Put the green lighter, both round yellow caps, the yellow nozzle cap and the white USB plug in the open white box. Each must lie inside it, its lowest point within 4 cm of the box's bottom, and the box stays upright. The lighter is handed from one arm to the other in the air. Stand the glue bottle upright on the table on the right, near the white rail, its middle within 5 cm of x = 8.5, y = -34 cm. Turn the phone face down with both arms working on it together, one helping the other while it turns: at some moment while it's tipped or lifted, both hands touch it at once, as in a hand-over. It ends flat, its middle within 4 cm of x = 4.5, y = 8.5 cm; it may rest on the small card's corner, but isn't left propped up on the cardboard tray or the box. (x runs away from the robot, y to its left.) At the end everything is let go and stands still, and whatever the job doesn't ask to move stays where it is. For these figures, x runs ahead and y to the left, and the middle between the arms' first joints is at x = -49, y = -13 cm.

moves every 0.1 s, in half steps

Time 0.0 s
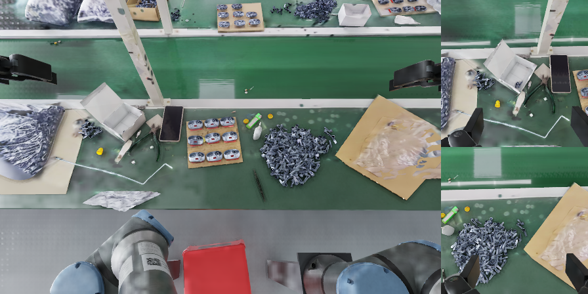C564 R597585326504589546600498496087 L411580329499586550600502500087

L491528505496500500460
L480556509491500501460
L466602518483500498460
L457624521480498498466
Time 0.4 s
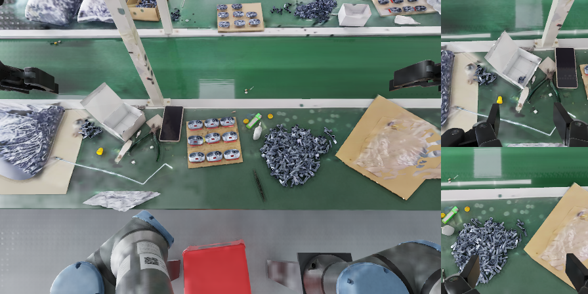C564 R597585326504589546600498496087 L406591331499590544600502500052

L452644526478498499481
L451644524477498500491
L452644526477500500500
L451642524476500498500
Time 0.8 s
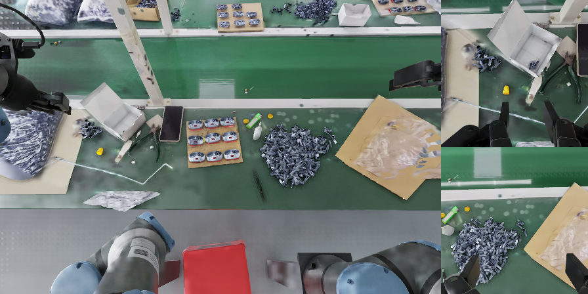C564 R597585326504589546600498496087 L399614335499594533600501500037

L455644522477500500500
L458646520476498498500
L466650518476498498500
L471650515474498499500
